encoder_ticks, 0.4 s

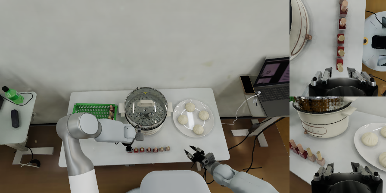R joints -7 -1 -77 121 65 3 10, 365 -268 131, 64 38 -67, 51 -86 0, 44. L joints 128 79 -56 -102 -87 27 12, 390 111 97, 0 0 -100, -100 -3 0, 42. Camera 76 37 1348, 49 -3 -87, -3 -100 1
1971,2036,1167,3420,2789,2078,2157,44,3509,2947,1411,887,1063,2359,2190,42

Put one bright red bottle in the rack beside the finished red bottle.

1971,2036,1167,3420,2789,2078,2157,44,3574,2951,1414,924,1079,2352,2170,46
